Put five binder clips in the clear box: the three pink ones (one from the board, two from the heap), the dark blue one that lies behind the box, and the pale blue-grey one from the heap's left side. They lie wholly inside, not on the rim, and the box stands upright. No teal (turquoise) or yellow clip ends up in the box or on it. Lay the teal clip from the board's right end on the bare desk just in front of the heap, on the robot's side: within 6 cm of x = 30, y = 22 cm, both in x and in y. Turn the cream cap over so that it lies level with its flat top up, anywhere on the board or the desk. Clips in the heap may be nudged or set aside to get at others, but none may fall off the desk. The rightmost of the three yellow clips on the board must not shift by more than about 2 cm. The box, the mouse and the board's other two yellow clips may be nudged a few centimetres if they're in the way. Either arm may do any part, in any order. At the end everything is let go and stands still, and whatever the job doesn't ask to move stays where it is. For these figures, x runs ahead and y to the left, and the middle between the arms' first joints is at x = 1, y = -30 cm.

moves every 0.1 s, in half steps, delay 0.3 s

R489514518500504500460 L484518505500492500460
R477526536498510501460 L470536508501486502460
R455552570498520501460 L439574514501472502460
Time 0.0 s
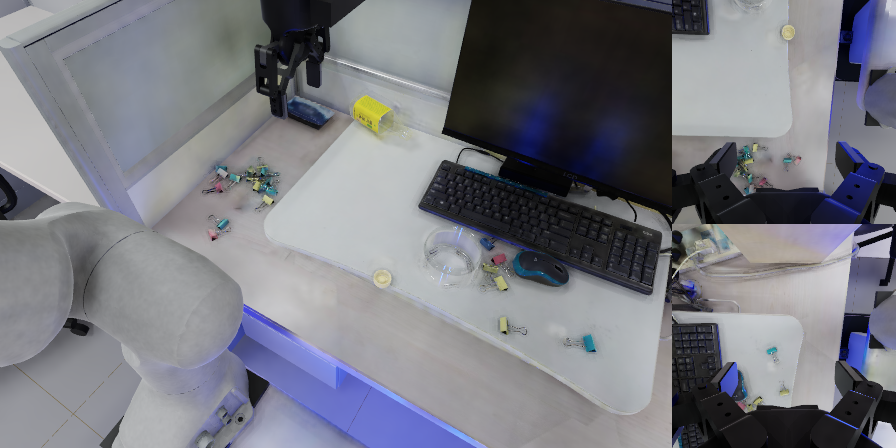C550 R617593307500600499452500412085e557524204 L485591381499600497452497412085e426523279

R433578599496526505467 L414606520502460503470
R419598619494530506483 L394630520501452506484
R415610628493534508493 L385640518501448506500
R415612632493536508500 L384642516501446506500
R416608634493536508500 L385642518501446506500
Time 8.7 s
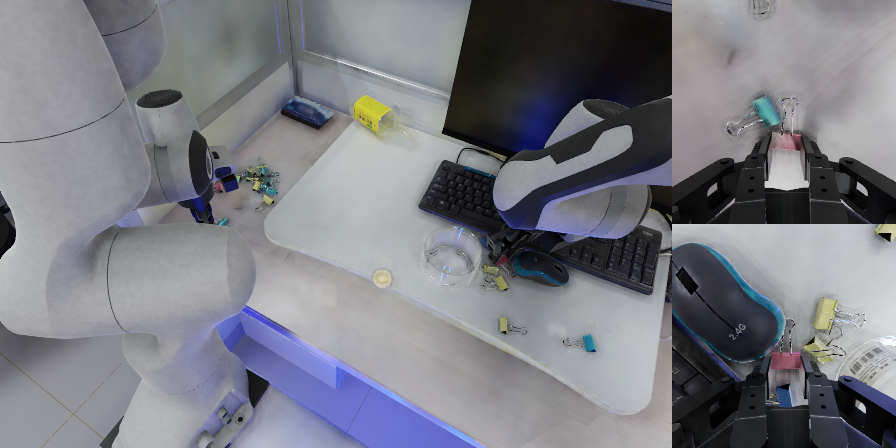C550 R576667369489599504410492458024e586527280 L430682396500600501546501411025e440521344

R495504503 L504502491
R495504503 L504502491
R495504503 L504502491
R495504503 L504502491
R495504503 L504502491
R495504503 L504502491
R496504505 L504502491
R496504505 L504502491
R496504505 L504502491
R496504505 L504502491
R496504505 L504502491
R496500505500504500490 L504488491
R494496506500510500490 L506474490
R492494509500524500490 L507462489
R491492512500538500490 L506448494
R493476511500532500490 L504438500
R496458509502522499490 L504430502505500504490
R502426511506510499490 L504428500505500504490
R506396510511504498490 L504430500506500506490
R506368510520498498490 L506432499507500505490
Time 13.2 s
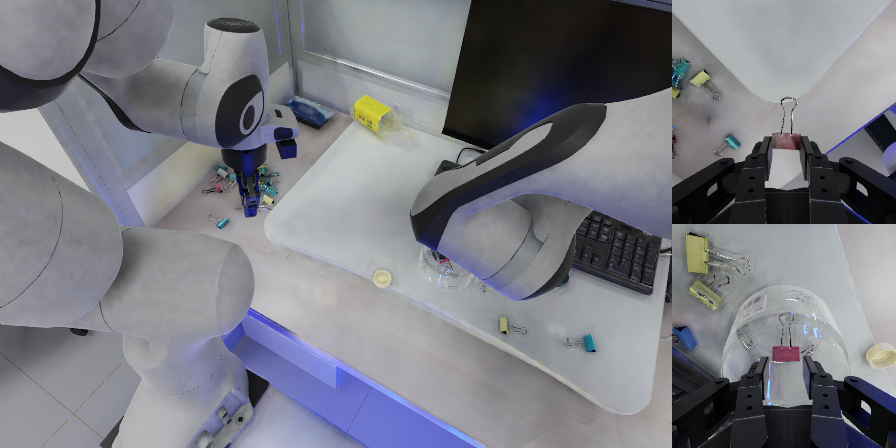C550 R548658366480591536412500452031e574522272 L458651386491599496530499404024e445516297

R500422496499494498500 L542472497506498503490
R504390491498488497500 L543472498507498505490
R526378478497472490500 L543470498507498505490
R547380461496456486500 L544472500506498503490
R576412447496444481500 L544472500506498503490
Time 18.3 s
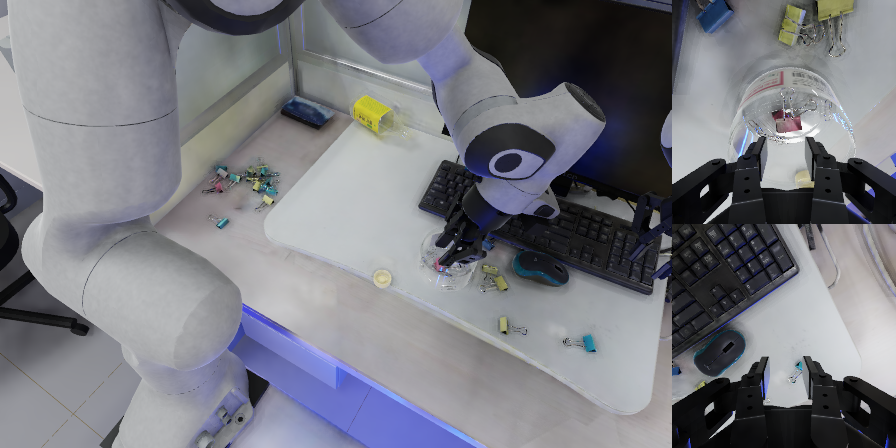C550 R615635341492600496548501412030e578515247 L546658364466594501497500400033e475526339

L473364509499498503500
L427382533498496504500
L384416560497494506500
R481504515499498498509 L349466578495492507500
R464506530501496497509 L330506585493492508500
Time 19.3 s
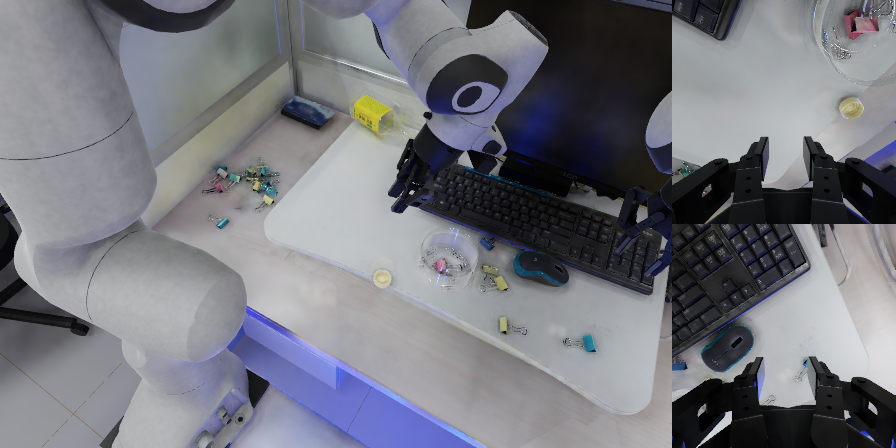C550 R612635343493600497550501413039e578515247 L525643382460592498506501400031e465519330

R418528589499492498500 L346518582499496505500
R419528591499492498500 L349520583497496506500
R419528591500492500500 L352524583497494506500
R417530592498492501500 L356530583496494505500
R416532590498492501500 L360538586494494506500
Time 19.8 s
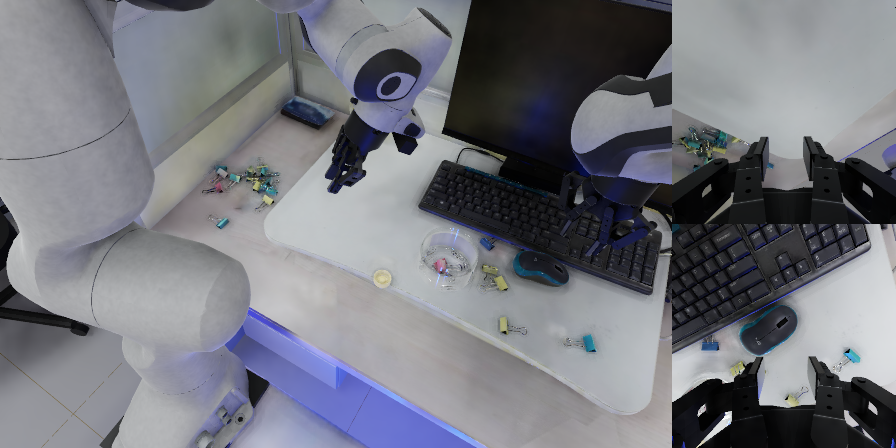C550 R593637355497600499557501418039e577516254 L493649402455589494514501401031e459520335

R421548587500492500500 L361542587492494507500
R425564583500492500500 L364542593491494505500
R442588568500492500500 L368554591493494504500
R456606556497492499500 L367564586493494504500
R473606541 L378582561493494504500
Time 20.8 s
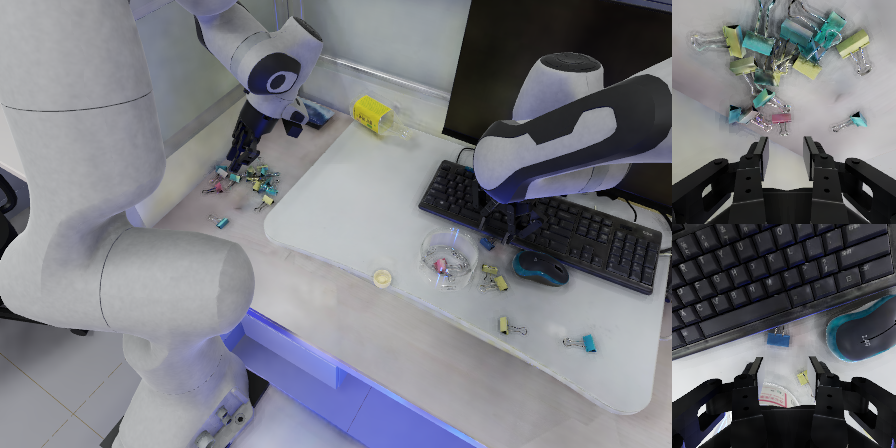C550 R571655373501600501567500426039e580525277 L441663431446583488526502403031e451528356

R499506519 L500504504
R499510514 L501496506
R498512508 L502496503
R499512503
R500506500
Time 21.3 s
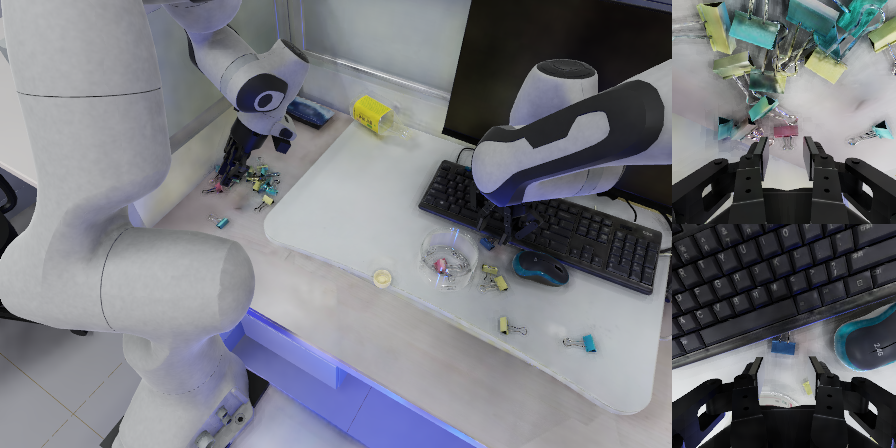C550 R571659375500600501567501426039e581527280 L434674431446583486525500403031e450533363

hold
R501496497
R501494497
R500494496
R500496496
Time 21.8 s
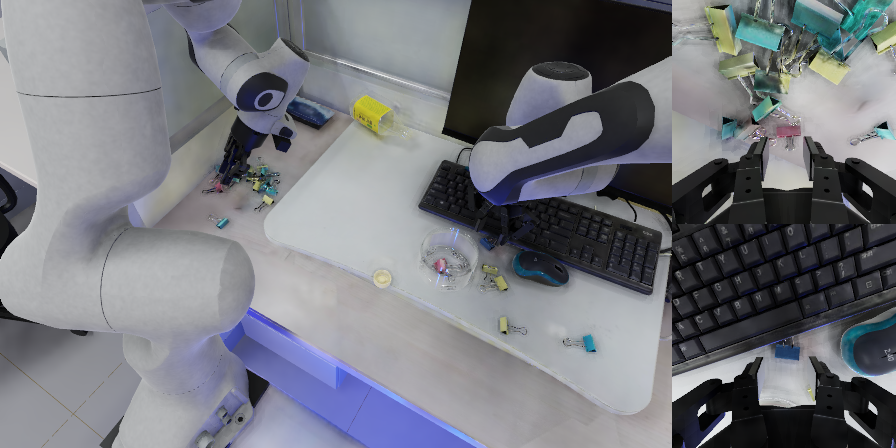C550 R571661376500600500566500425039e582529283 L434674432446583486525500403031e449533363

R500496496
R500496496
R500496496
R502496496
R502496496
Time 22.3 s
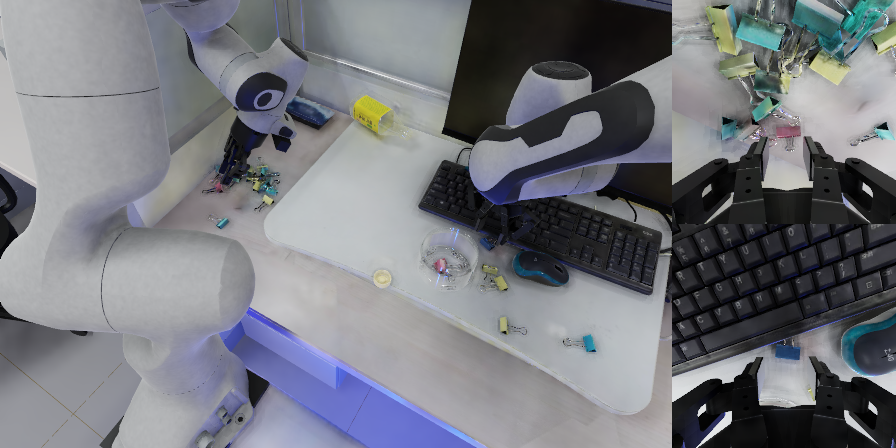C550 R571661376500600500566500425039e582528282 L434674432447583486526500403031e449533363

R502496496
R502496496
R501496495
R501498495
R500498496
R500500496
R500502496
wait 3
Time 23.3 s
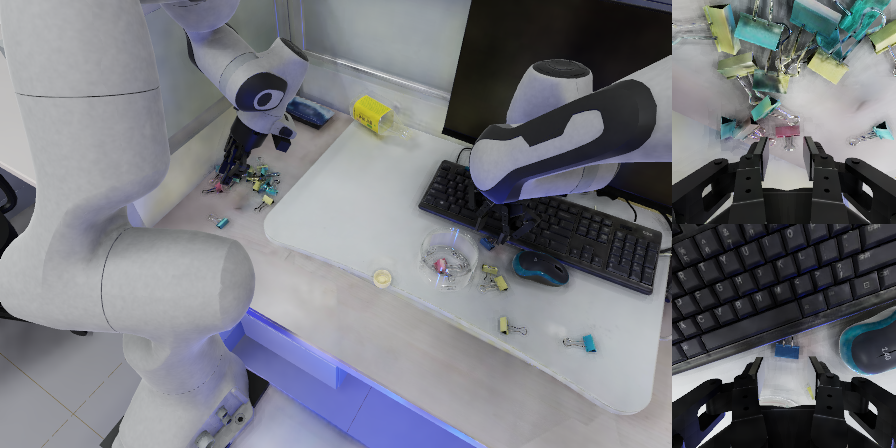C550 R571660376500600500566500425039e582528282 L434674431447583486526500403031e449533363

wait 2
R501512502 L491508496504492495506
R501524502 L482516492510486490506
R501532502 L478520490510484490506
R500540504 L477518488508486491500
R498542508 L482514489505490493500
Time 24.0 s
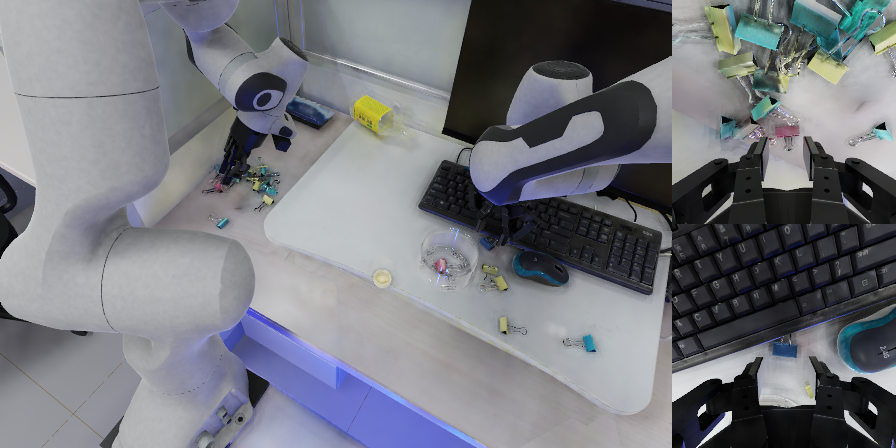C550 R571660375500600499566499425039e582528282 L434674431448584486527501404034e449533362

R497544511 L492510493504494495500
R496540514 L496508498502496496500
R496534514 L496508498
R495526515 L493510500
R495522515 L490514499
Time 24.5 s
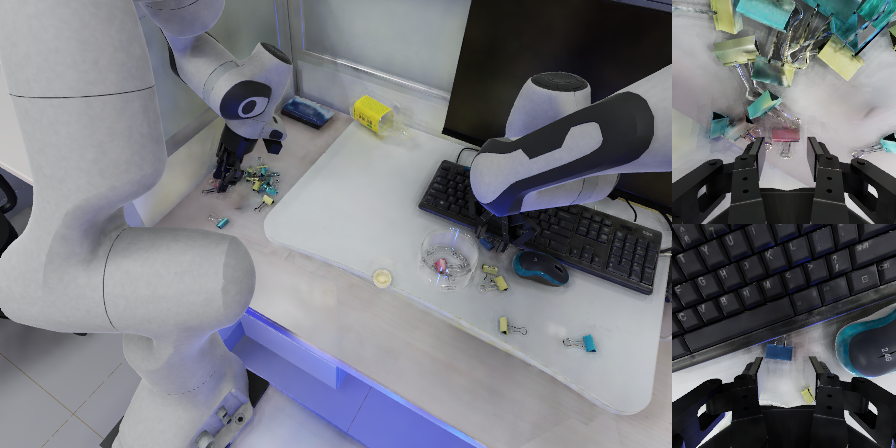C550 R572664374501600500566499425039e582529283 L431677430453587487533504406037e446533362

R495518515 L488516500
R495518515 L488516500
R496516514 L490514503
R498514513 L493512504
R500508512 L494512506
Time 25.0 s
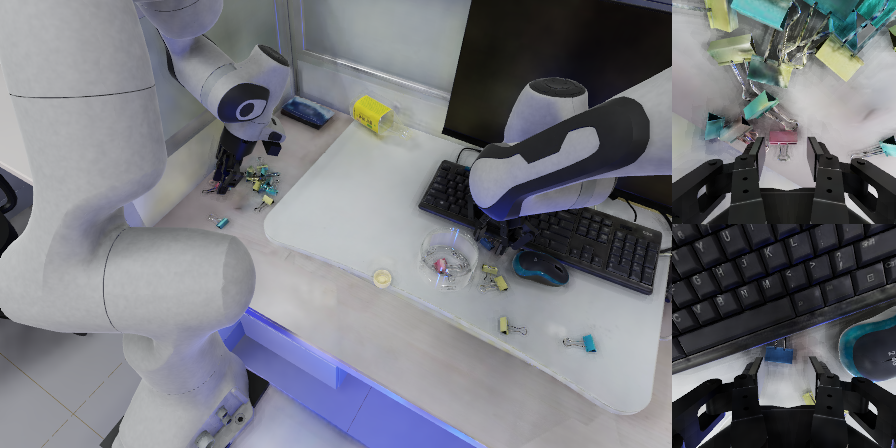C550 R572666374500600500566499425039e582529284 L430678429454588488534505406037e446533362

R501502509 L494512506
R501498506 L494512506
R501496502 L496512505
R499496498 L498512504
R500498496 L500510504
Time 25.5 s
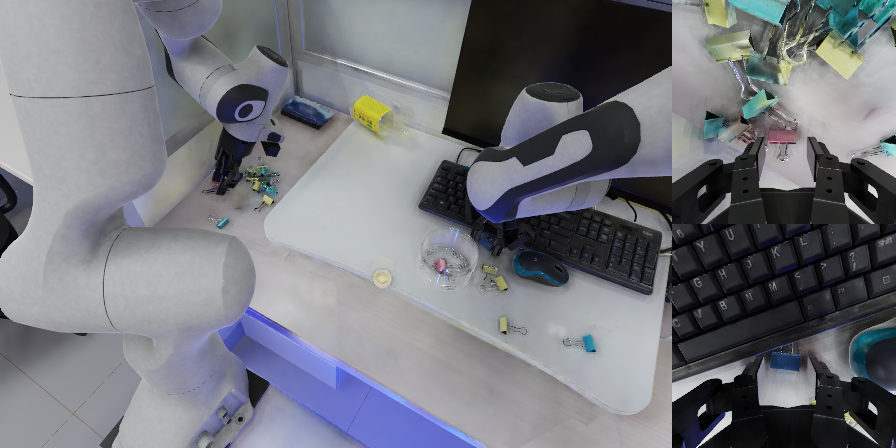C550 R571668375500600500566500425039e582531286 L430679429454588488534505406037e446533362

R500498496 L500508504
R500498496 L500504507
R500498496 L500500507
R500498496 L500500507
R500498496 L500500507
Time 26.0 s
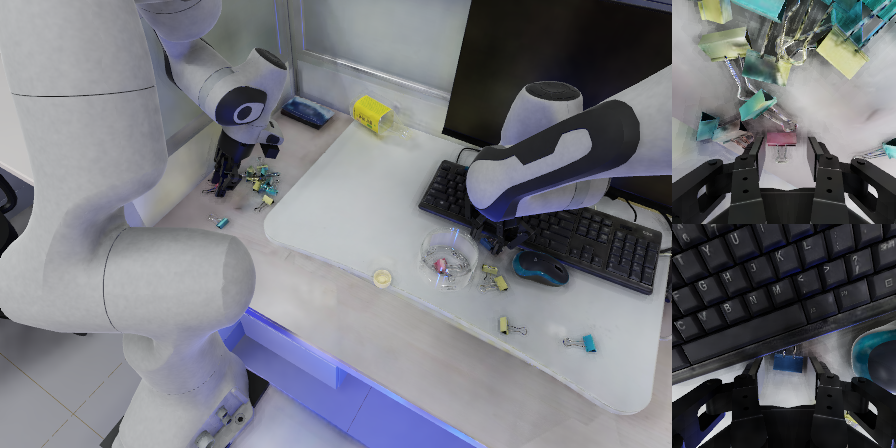C550 R571668376500600500566500425039e582531286 L429680428454588487534504406037e446533363

R500498496 L500500507
R500498496 L500500507
R501498497 L500500507
R501496497 L500500507
R501496497 L500500507
L500500507
L500500507
L500500507
L500500507
L500500507
L500500507
L500500507
L500500507
R501500497501502502461 L500500507501500502463
R501502497501502502461 L500500507501500502463
R501502497501502502463 L500500507501500502463
R499502498501500502476 L502498503500498500476e502500499
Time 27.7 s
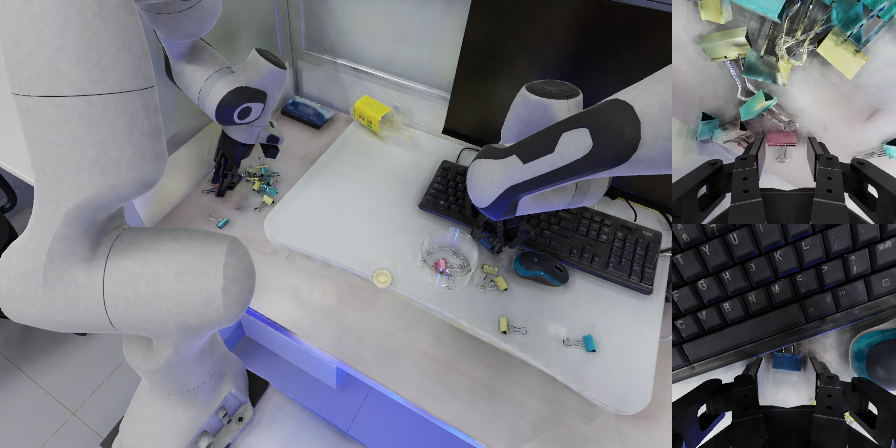C550 R571668376500600500566500425038e582531286 L429680428454588487534504406037e446533363

R499502498501500502475 L504498502500500500476
R500502500501500502475 L503498501500500500476
L503498501
L503498501
L503498501
L503498501
L503498501
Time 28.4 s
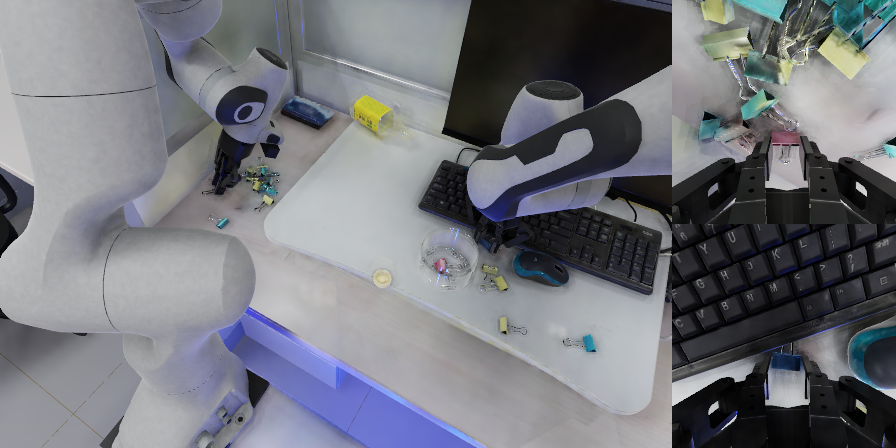C550 R571667376500600500566500425025e582531286 L429680429453588487534505406024e446533363

L503498501
L503498501
L503498501
hold
hold
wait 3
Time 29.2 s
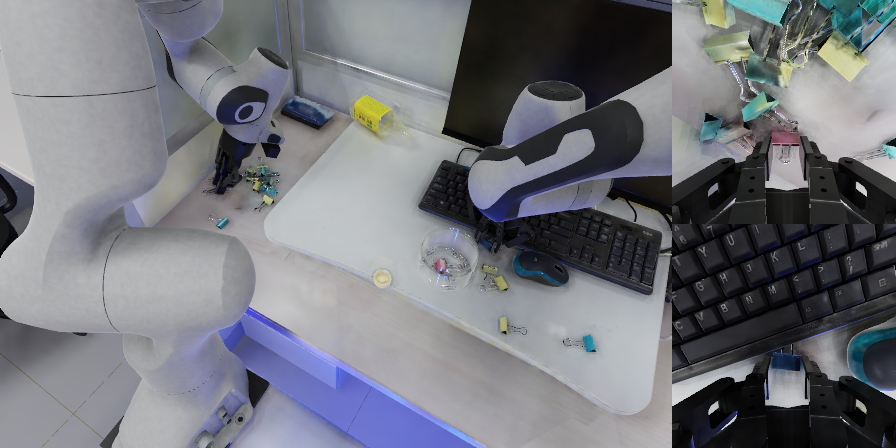C550 R572667376500600500566500425025e583531286 L430679429453588488534505406024e446533363

hold
R494498494 L506484499
R491494489 L512468497
R490492487500520500490 L517454497
R491492484499540498490 L520440495
R493492483499558498490 L521430492
R491492484501566497490 L522426490498504497490
R494490485500568496490 L520426486497506495490
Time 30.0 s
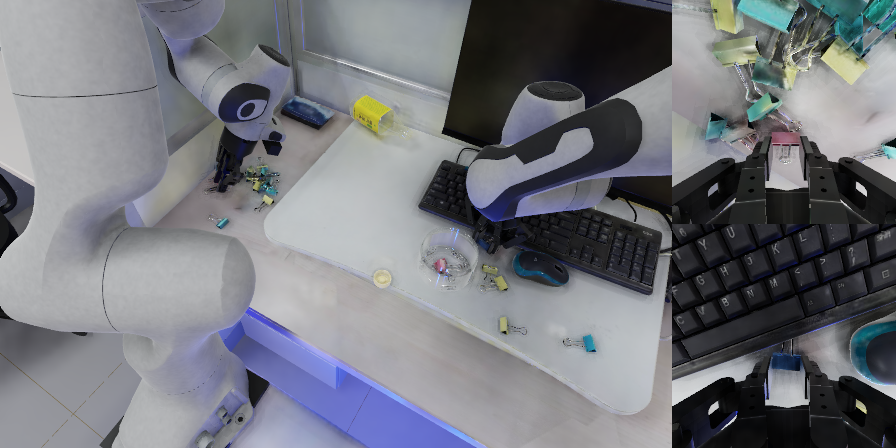C550 R570667375499600500563501422025e582531285 L431678430453588488535505406024e447533362

R495490487500568496490 L519428482496508493490
R498472489501550495490 L521432476496508493490
R501456495501530495490 L522434471496508493490
R502426496500510500490 L525436467496508493490
R505402497498498504490 L526438464496510493490
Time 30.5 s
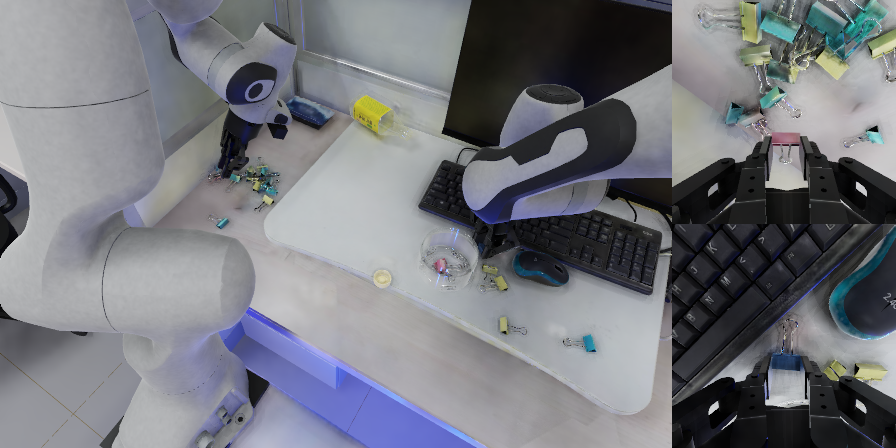C550 R568667373498600499529500404025e581529284 L435668432454588489535506406024e448529357

R504380495493484511490 L527440463496510493490
R502368496489474518490 L528442461496510493490
R486374492488468523490 L532444459496508493490
R468386489488466523490 L532448456497508495490
R439422475486466524490 L534452455497508495490
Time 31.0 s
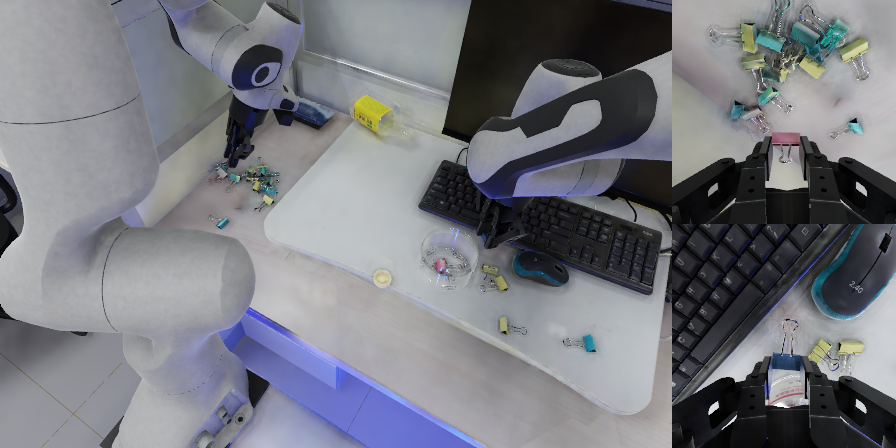C550 R568656371494600497527499404025e579525278 L440660431457590490533505406024e448525350

R417452465486466524490 L535454452497510495490
R406476457487464526490 L536458451497510495490
R404490454487464526490 L535460449497510495490
R426516464486466524490 L535464449497510495490
R448542475487468521490 L535466449497510495490
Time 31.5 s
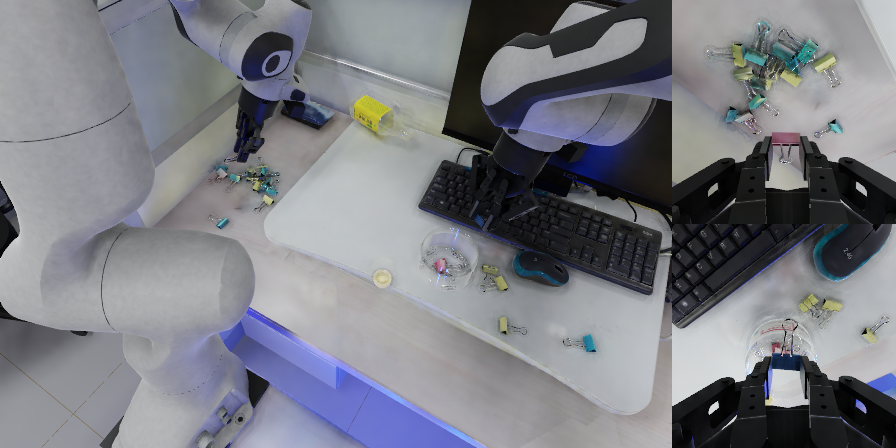C550 R558640366478597486548498412025e578522271 L448654428460591491531504405024e449521343

R473560490490478515490 L534470448497510495490
R489568502492488509490 L534472448497510495490
R498568508494494506490 L536474447497508495490
R502562515 L534474448497508495490
R503558517 L534474448497510495490
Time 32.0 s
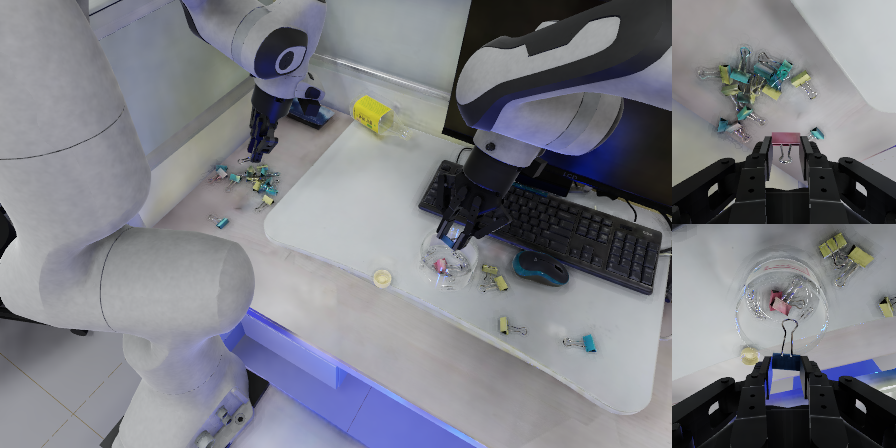C550 R546642359470592475564500423025e578523273 L456650424463592492529504404024e450519338

R505556516 L532474447497510495490
R506540515 L532476447497510495490
R506524515 L532476447497510495490
R508512514 L532476447498510497490
R508504514 L532476447498510497490
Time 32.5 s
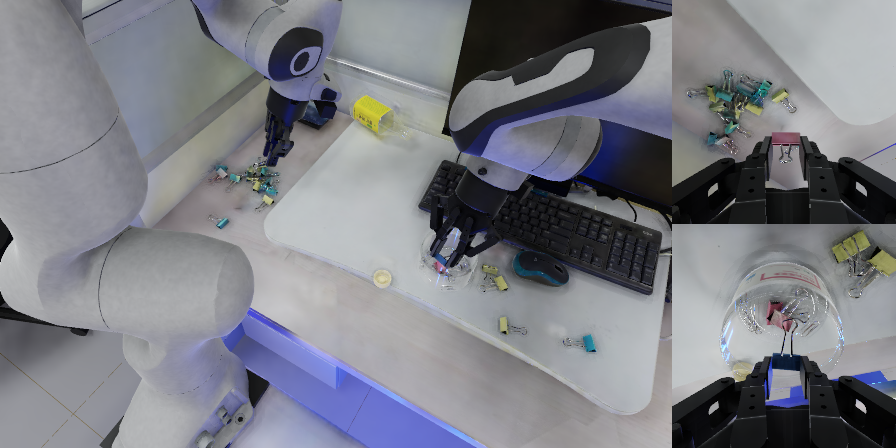C550 R545655358467590472566501425025e580527280 L465648418466594493527502404024e451518333

R508502514502500496514 L531476450498508497490
R508502514502500496506 L531476450500508496490
R507502512501500497506 L529476451500508496490
R508502509 L528478449500508496490
R505478509 L528478449500508496490
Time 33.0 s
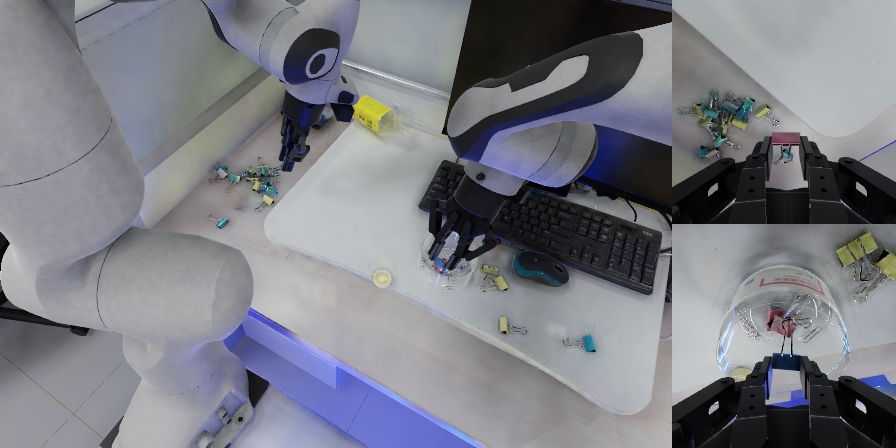C550 R544657358467590472566501424025e580528282 L473647413469595494524501403024e452517329

R503454505 L528478449500508496490
R505406497500502496500 L529478451500508496490
R509366488500506493500 L529478451501508497490
R537344456504516486500 L528480452501508497490
R561338425505524481500 L528480452501508497490
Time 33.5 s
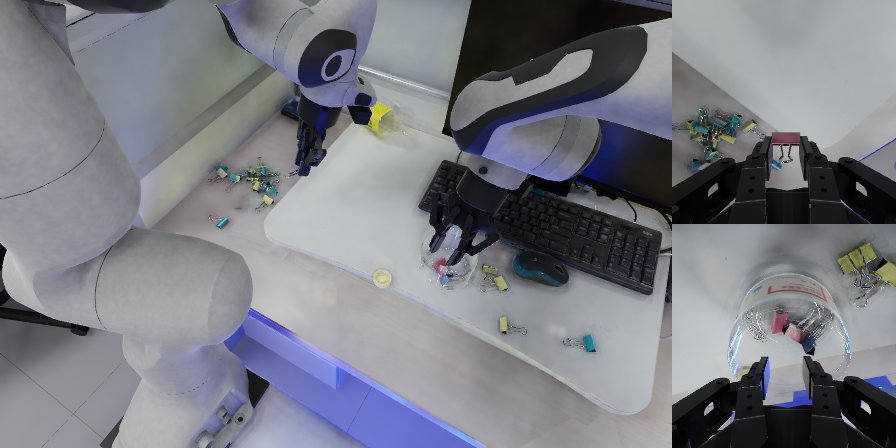C550 R545654361466590473565502424031e580527280 L483645407472596494522501402024e453516325

R586354393507530480500 L527480450501506497490
R602374369507534480500 L525480451501506497490
R608390354505536481500 L532478447501506497490
R604400352506536483500 L539478443500506496490
R600402354508536482500 L566472427500508493490
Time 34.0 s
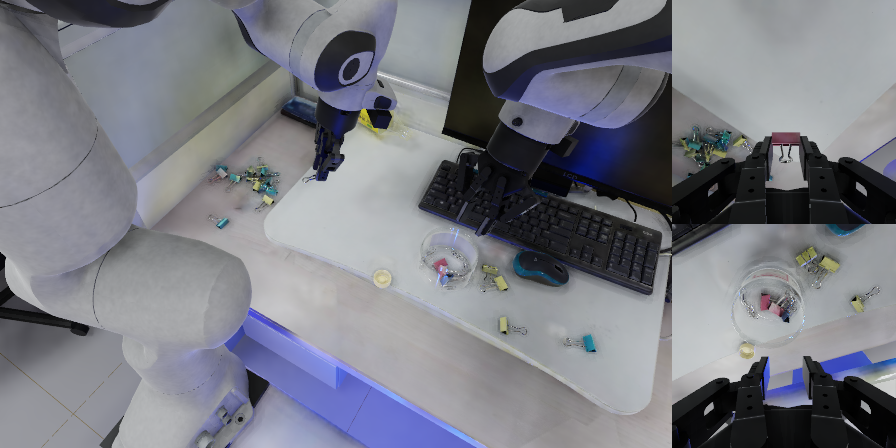C550 R554629356472593478560499420031e576519262 L492643402475597495518500402024e453516321

R598404358508536482500 L591468413502510492490
R599404360509536479500 L613464400503512489490
R604406361509536479500 L625460393505514488490
R604408364508536477500 L631458394506512487490
R604410364508534477500 L631458399505512485490
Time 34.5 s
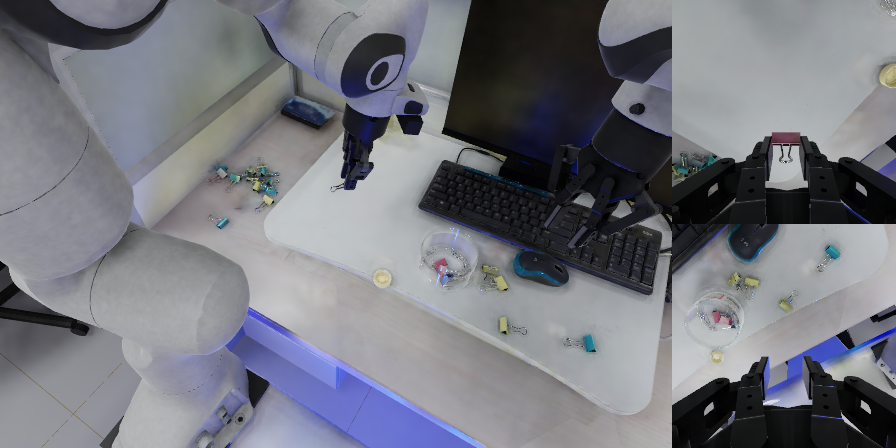C550 R575609335478597486544497410031e568516231 L507641392481598495513498401024e454515317

R600412366508534477500 L634460404505512485490
R599412368509534479500 L634464408504512484490
R595416373509534479500 L615504424503510485490
R591418378510534481500 L599544436501510486490
R573432398506528483500 L560578463498508489490
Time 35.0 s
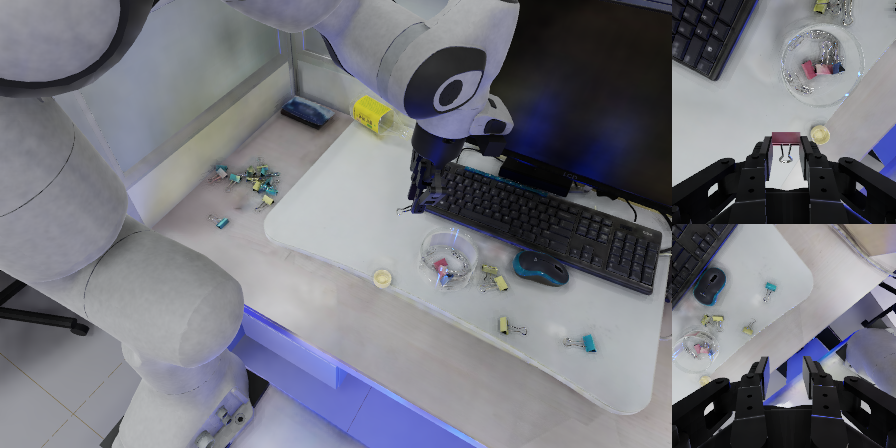C550 R596589314488599494526497404031e557522208 L535634372491600499504499400024e455515311

R556442417505524485500 L528598484496506493490
R529466446501516490500 L503598501
R510484466499510494500 L491588508
R500498479498506497500 L487576510
R497502483496506498500 L485568511
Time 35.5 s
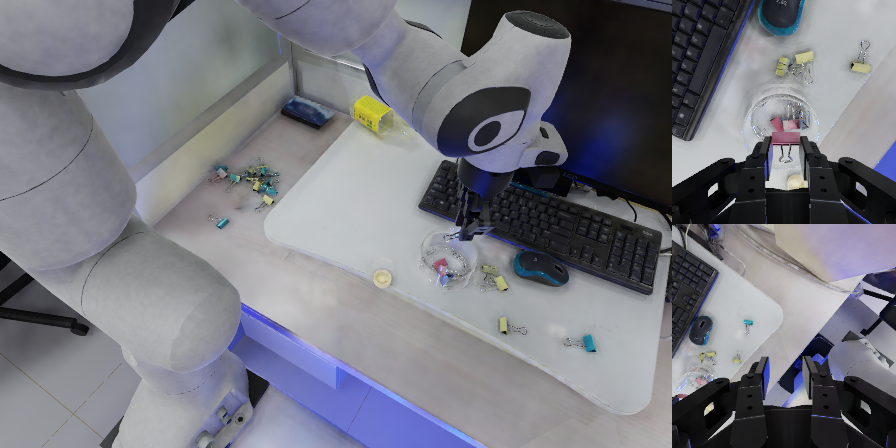C550 R612576297498600501511501401031e550530198 L551638361500600500499500400024e459516314

R497502483496506498500 L485564511
R497502483496506498500 L485564511
R496502486 L486548508
R496500489 L488532507
R496500493 L490518506
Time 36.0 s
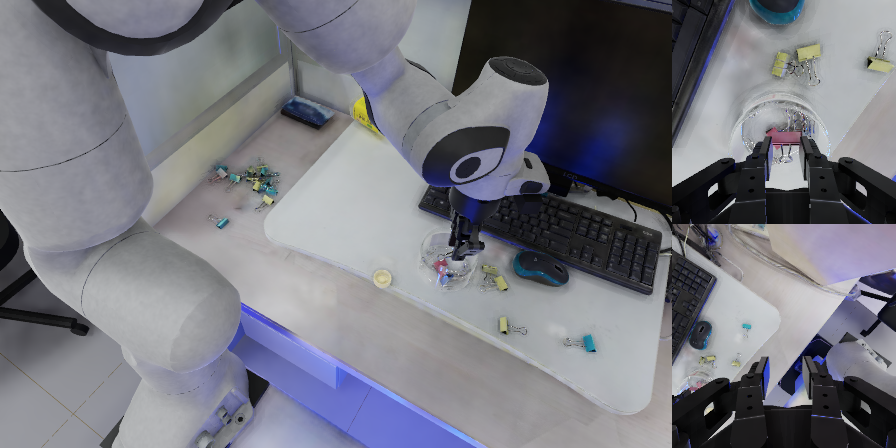C550 R613573294499600501508501400031e548531197 L551653361500600499498499400024e465518324

R497502495 L489508509
R498504497 L489504509
R499506498 L491504508
R500506500 L491504505
R500504500 L494502501
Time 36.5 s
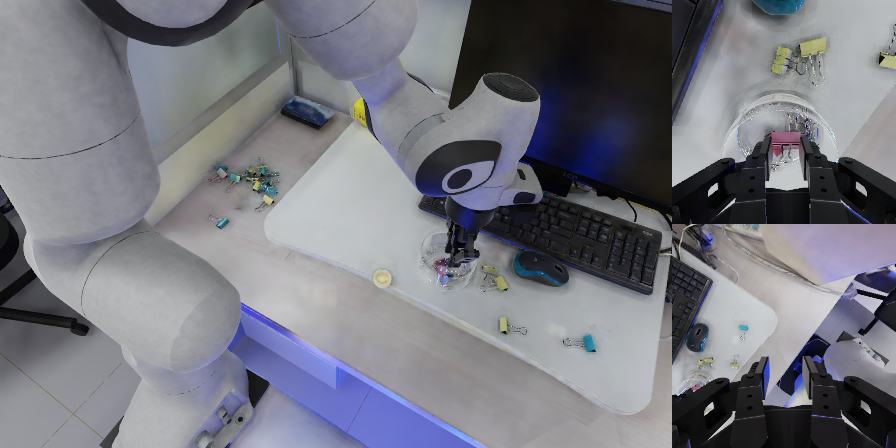C550 R613573293500600500506500400031e547531197 L550657361500600499498499400024e468520328

hold
L500498496
L501498497
hold
hold
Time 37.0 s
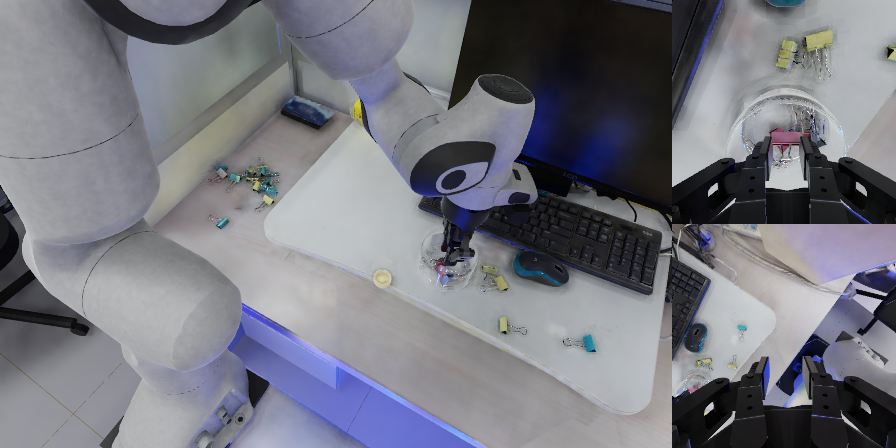C550 R613574292500600500506500400031e547532196 L549658363500600500498500400024e467520328

hold
hold
L500498500502500499514
L500498500502500499506
L500498500500500500506
hold
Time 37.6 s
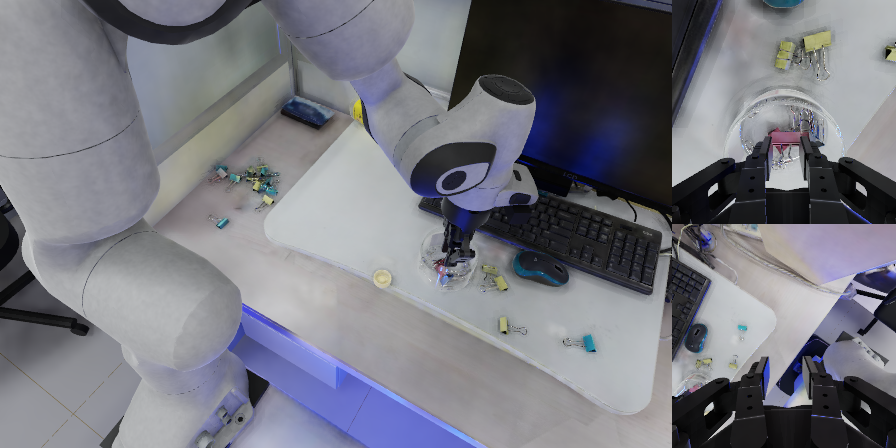C550 R613574292500600500506500400031e547532196 L549658362500600500498500400024e467520328

L499476498
L497454499
L502412496500502500511
L507374492500502500511
L544378465500506500511
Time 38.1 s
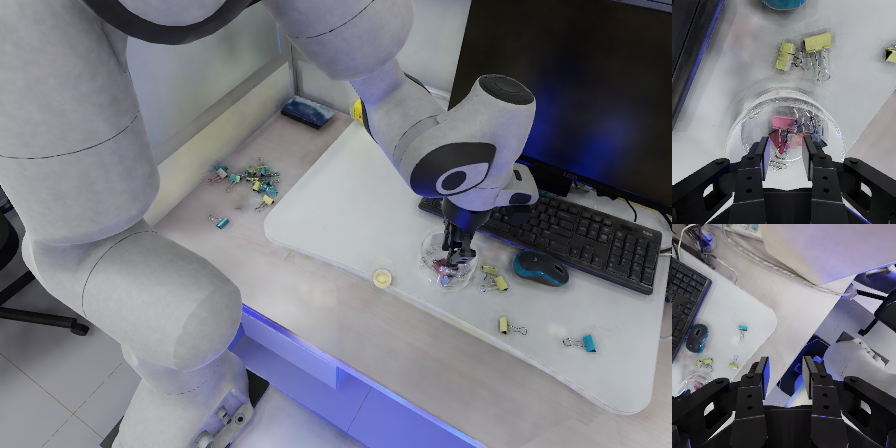C550 R613574292500600500506500400031e547532196 L550658362500600500498500400030e467519327

L578396439500510500500
L610440411497512499500
L631480394493508500500
L639506392492508502500
L646522397490506503500
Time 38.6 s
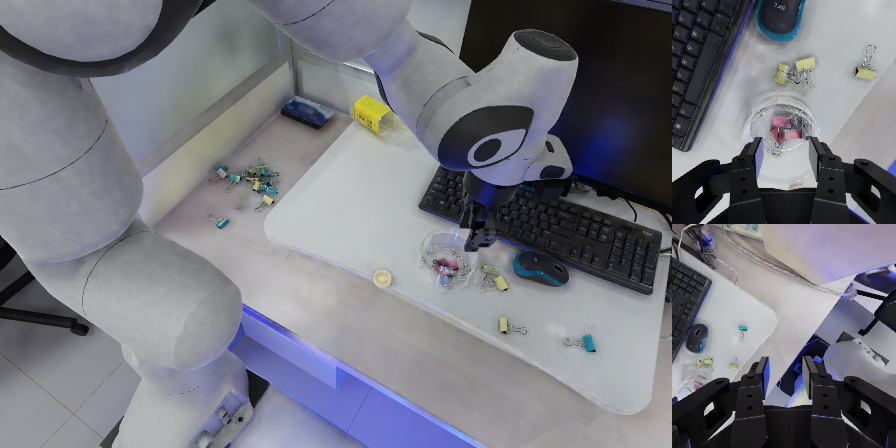C550 R613574292500600500506500400031e547532196 L556641359501600503496503400041e463517318

L652530400489506504500
L654532404486506504500
L650548408487506505500
L646564413490506506500
L617592435491504505500
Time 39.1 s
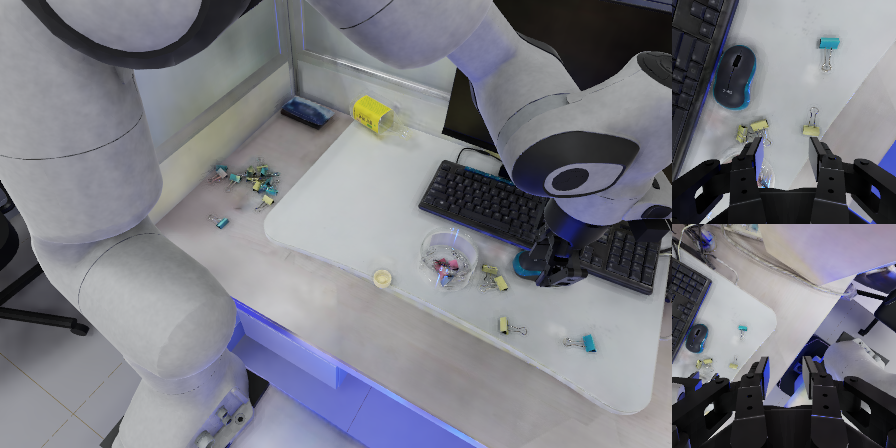C550 R613574292500600500506500400031e547532196 L579638339502600505492505401041e472521324

L589616453492504507500
L554614478494502506500
L534602494496502505500e568562514
L523566503e544540504
L519534505
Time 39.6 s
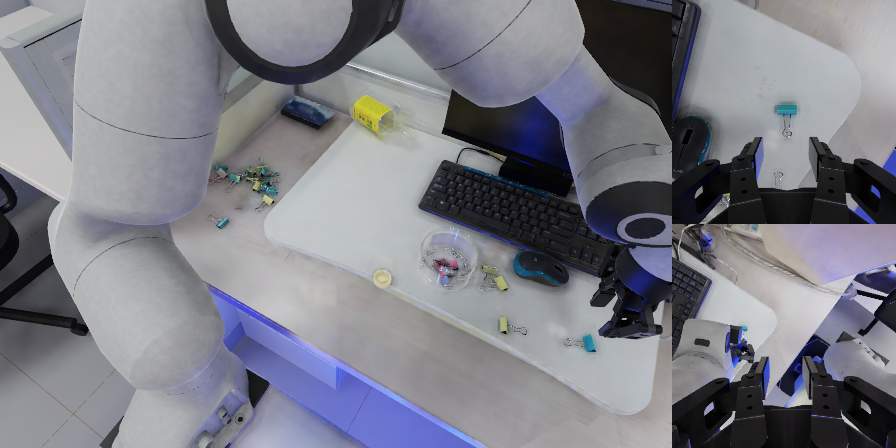C550 R613574292500600500506500400031e547532196 L599649325502600502488502401041e490533333

L517510502
L518500499
L516502500
L512504500
L507506500
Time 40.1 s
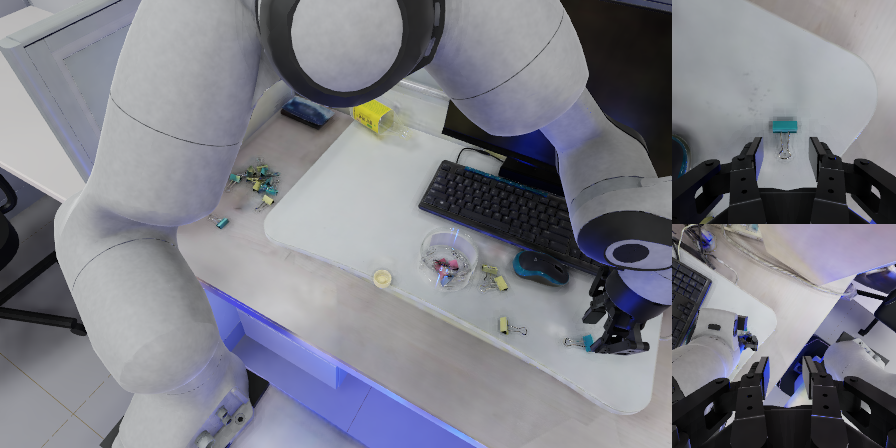C550 R613574292500600500506500400031e547532196 L600659324501600500488500401041e497539335

L504508500
L502508499
L502506499
hold
hold
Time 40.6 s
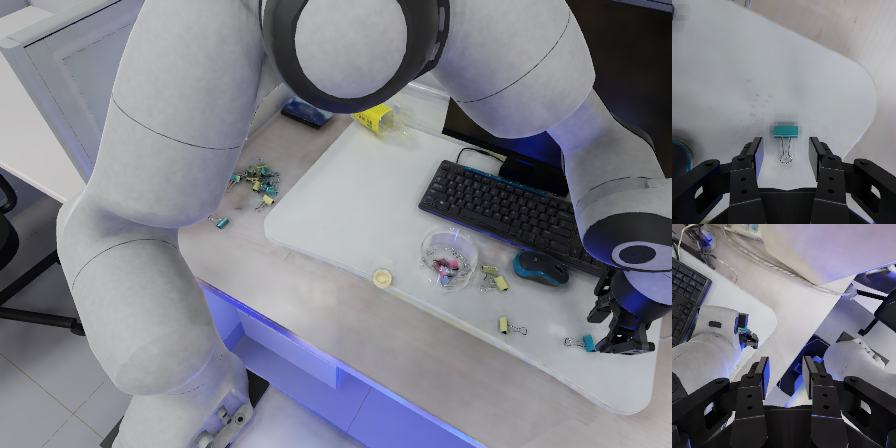C550 R613574292500600500506500400031e547532196 L602659324501600501488501401041e498539334

hold
hold
hold
hold
hold
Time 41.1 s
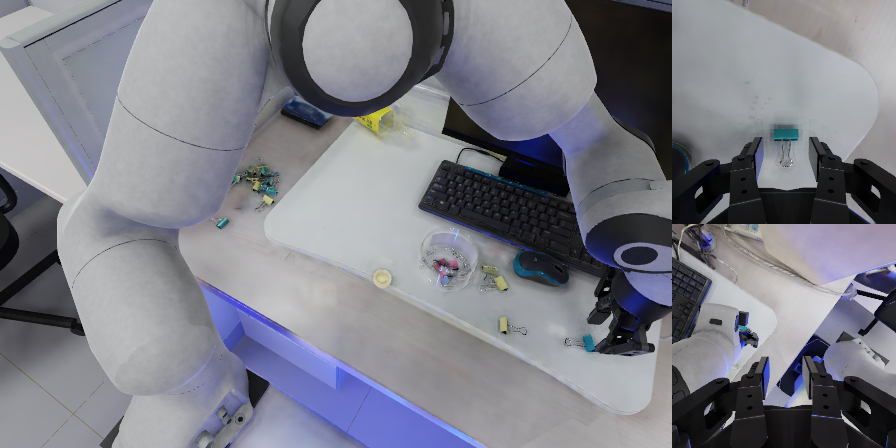C550 R613574292500600500506500400031e547532196 L602660324500600500487500401041e499540335

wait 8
L497510499
L497520499
L497524499
L497530499
L499534498
L502534499
L504534500
L504534500
L505532501
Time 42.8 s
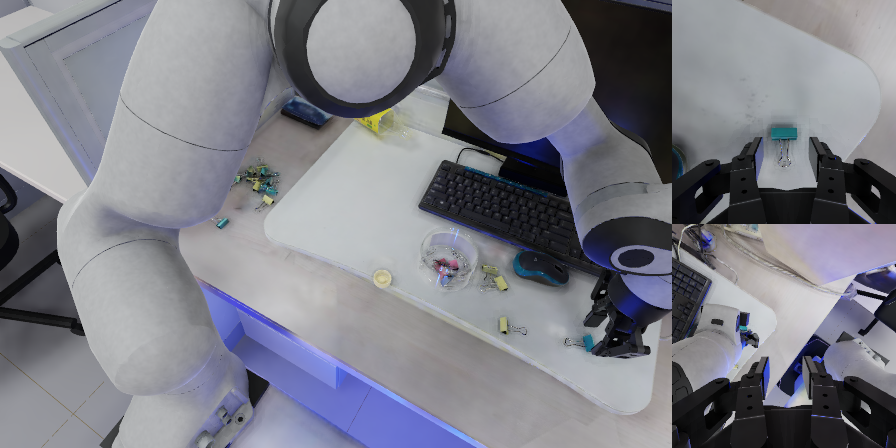C550 R613574292500600500506500400031e547532196 L601662324499600500487499401041e499541335

L507526500
L507522500
L507516500
L508514502504500495500
L506514503504500495500
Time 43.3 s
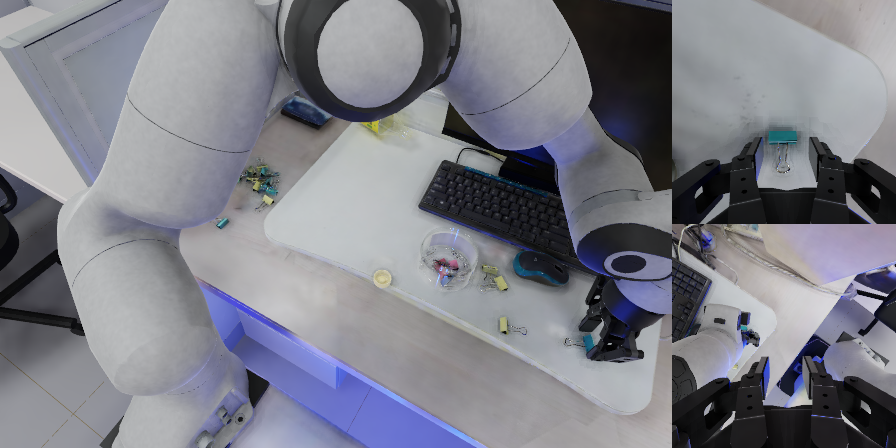C550 R613574292500600500506500400031e547532196 L601665324498600498487498401041e500542336

L506514503504500495500
L504512502
L503510501
L502504499
hold
